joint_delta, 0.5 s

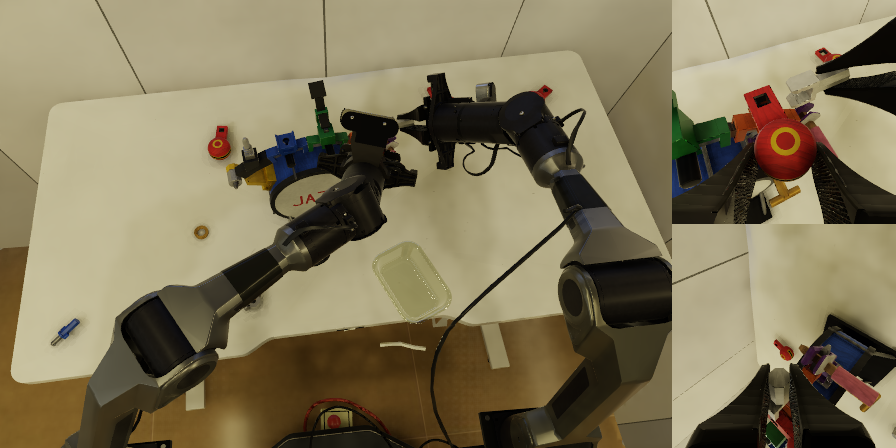R joints 2 108 -86 51 45 40, 483 -166 205, 53 58 -62, -70 -12 -70, 14. L joints -56 124 -114 43 49 -58, 423 -100 207, 74 -21 -64, -28 -96 -1, 39. Camera -7 -15 868, 43 -3 -90, -7 -100 -1

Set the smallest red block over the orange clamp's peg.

R500500500500500500486 L501501512508490487461
